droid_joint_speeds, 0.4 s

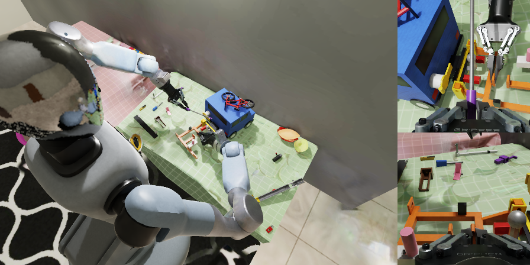R joints -17 61 -43 66 36 0 -38, 503 73 47, 14 85 -51, 98 -18 -2, 6. L joints -34 -35 95 -87 -48 -3 34, 526 168 154, 22 -60 -77, -97 -7 -22, 13. Camera -15 -393 1122, 41 36 -84, 67 -75 0

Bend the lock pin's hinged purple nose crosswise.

[-0.01, -0.01, 0.00, 0.01, 0.00, 0.00, 0.02, 0.80, 0.00, 0.00, 0.00, 0.00, 0.00, 0.00, 0.00, 1.00]
